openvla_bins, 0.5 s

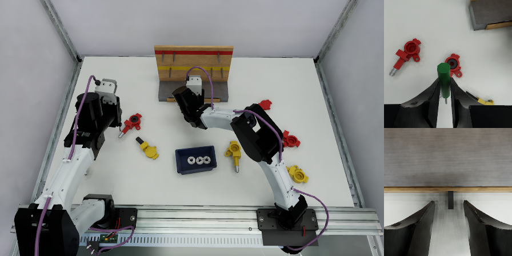R 2 -104 1110, 1 -49 87, 100 0 -2, 41. L -259 -61 914, 14 -53 84, 99 14 -7, 15. Camera 938, 0 -50 -87

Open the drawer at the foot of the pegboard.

128 129 128 128 127 127 0 128 128 128 128 128 128 0
